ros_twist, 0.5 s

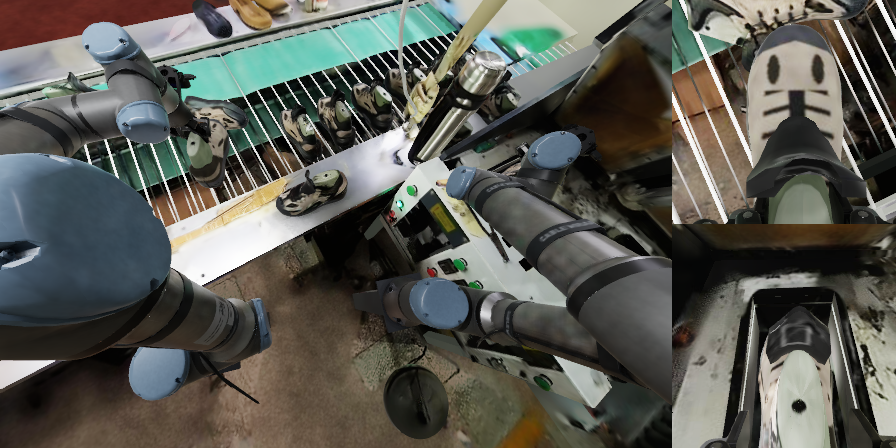R 322 -746 230, 22 -71 -67, -96 -29 -1, 69. L 607 272 152, 16 -2 -99, -9 -100 0, 44. Camera 65 -7 757, 30 -16 -94, -19 -98 10

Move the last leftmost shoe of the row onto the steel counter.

right_twist: {linear: {x: 0.000, y: 0.000, z: 0.002}, angular: {x: 0.00, y: 0.00, z: 0.00}}
right_gripper: {position: 0.070}
left_twist: {linear: {x: 0.001, y: -0.001, z: -0.001}, angular: {x: 0.00, y: 0.00, z: 0.00}}
left_gripper: {position: 0.003}
